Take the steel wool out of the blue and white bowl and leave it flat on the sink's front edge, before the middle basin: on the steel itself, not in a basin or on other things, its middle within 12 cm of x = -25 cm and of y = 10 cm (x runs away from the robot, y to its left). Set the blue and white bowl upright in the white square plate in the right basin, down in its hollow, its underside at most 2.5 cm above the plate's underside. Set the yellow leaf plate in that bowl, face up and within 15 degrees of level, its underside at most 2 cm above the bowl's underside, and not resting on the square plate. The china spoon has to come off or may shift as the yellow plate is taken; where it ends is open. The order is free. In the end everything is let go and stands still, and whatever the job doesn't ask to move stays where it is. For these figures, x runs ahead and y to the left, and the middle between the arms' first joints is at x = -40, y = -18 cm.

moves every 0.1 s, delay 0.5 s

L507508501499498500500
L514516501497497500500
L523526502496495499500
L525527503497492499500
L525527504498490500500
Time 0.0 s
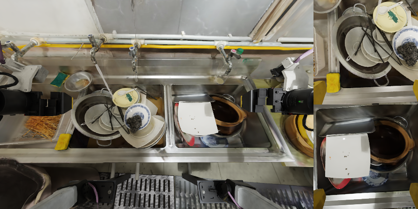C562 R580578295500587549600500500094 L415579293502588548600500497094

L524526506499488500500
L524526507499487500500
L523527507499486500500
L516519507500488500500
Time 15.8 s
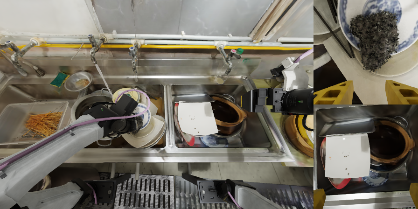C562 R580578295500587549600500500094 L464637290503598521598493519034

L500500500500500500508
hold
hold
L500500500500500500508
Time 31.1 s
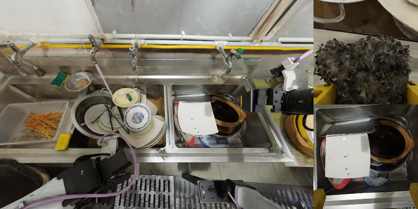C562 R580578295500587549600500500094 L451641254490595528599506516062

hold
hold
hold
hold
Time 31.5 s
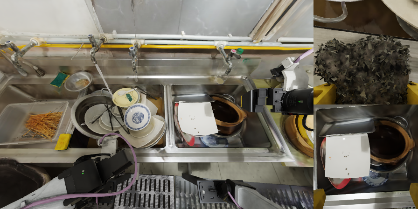C562 R580578295500587549600500500094 L450641253488595528598508516062

L501505501
L501509501
L501511502
L503508503
L505506505
L505507505502500497500
L505509505
L504509505
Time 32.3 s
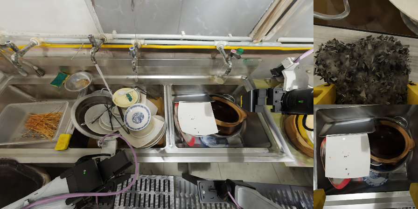C562 R580578295500587549600500500094 L449643253486595526598510516062

L505506506
L505503506
L505502504
L504502503
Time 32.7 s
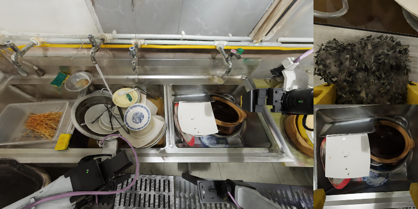C562 R580578295500587549600500500094 L449646253486595527598510516062

L504502503
L504501503
L503501502
L502501501
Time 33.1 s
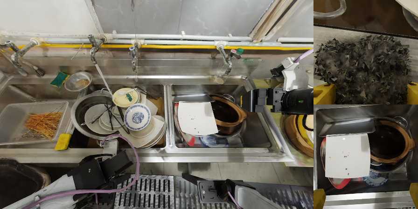C562 R580578295500587549600500500094 L449647253487595527598509516062

hold
hold
R492505502499499502500 L501500500499500500523
R484511504497498505500 L501500499499500500523
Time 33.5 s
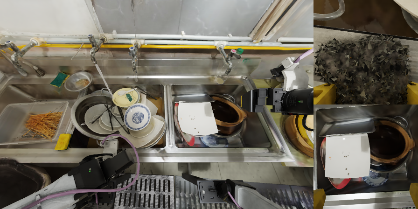C562 R580578295500587549600500500094 L449647254487595528598509516062

R473519507495497508488 L501500499499500500514
R466525510494497511488
R465526511494497512493
R463526512494498512490 L500491499
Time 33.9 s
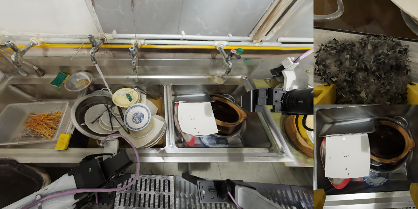C562 R580578295500587549600500500094 L450647254487595528598508516067

R462525512494498513490 L500483500
R460525513494497513494 L500475500
R472518510496499511500 L501478502
R471518510496499511490 L500474507500500499496
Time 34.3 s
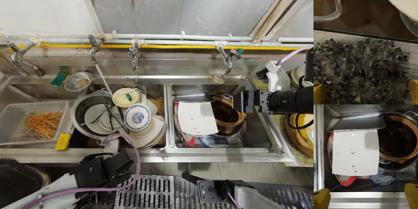C562 R572583296493590544600506504083 L450648254488595528598508516084

R468520510495498512490 L498471512499500499500
R460525511493497513495 L500464518499501498500
R469520509494498510500 L501472514499502498500
R469519508495498511490 L502484520497504496495
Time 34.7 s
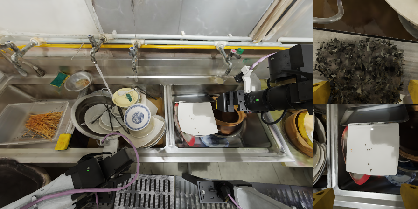C562 R561591299482591537598516507074 L451644255489595528598507516084

R468519509495498512490 L502495527495504494495
R461524510494497513494 L505497539495504490495
R469520508494497510500 L511494532498506490495
R469520507494497511490 L516494536500507488495
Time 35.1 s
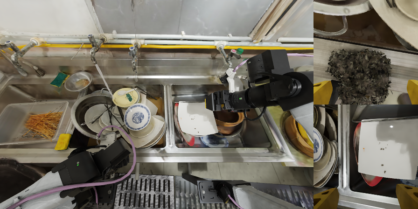C562 R552598301473591531596525509064 L451636259491596528598504519081

R467518508495497512490 L517495540500507487495
R461524508493496513495 L516497549499505486495
R468520506494497511500 L514496539501505488495
R468520506494497511490 L516495539502506487495
